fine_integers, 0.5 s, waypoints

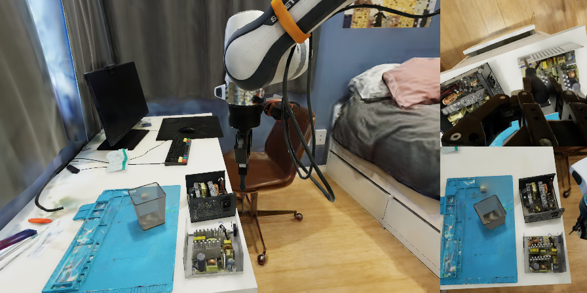R 479 170 234, -1 -1 -100, -78 62 0, 20. Camera -1 456 535, 83 -38 -40, -43 -90 -2
47855,17001,23355,13576,-28218,32,2046

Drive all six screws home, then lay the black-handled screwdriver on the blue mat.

48501,16943,24583,25449,-18377,5,28
